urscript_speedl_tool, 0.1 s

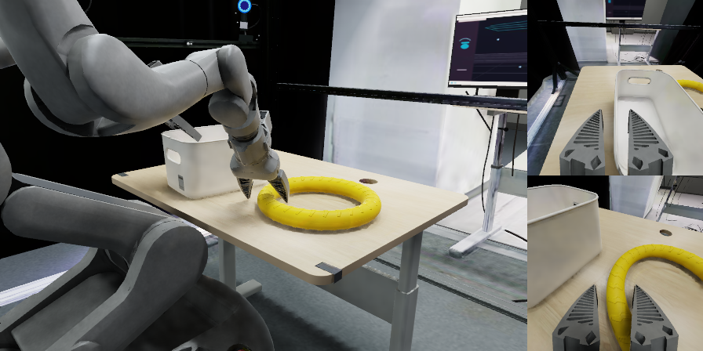R 10 331 954, 19 76 62, 96 0 -29, 84. L -203 224 1158, 61 66 44, 61 -4 -79, 60. Camera 353, 0 28 96, 100 0 0

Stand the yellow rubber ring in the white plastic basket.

speedl(in_tool([0.000, 0.000, 0.000, 0.00, 0.00, 0.00]), a=5) # right
rq_move(79) # right
speedl(in_tool([0.000, 0.000, 0.000, 0.00, 0.00, 0.00]), a=5) # left
rq_move(132) # left
